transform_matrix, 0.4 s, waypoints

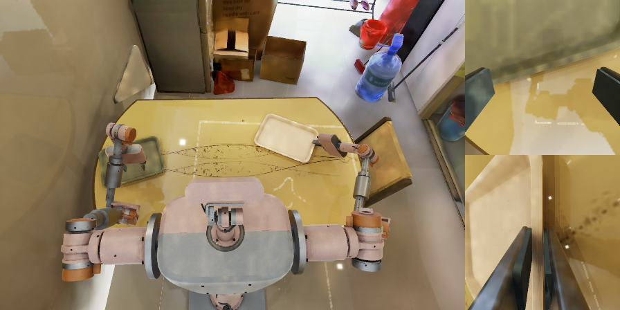R 627 -477 20, 59 44 -67, -32 -64 -70, 8. L 447 416 97, -1 -1 -100, 2 -100 1, 78. Camera -193 -1 1250, 52 -3 -85, -2 -100 2
right matrix: 0.742 -0.317 0.591 0.627 -0.627 -0.641 0.443 -0.477 0.239 -0.699 -0.674 0.020; gripper: 0.008
left matrix: 1.000 0.017 -0.012 0.447 0.017 -1.000 -0.015 0.416 -0.013 0.015 -1.000 0.097; gripper: 0.078

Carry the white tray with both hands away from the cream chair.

right matrix: 0.736 -0.323 0.595 0.616 -0.632 -0.644 0.431 -0.451 0.244 -0.693 -0.678 0.020; gripper: 0.000
left matrix: 1.000 0.017 -0.013 0.447 0.017 -1.000 -0.015 0.416 -0.014 0.014 -1.000 0.097
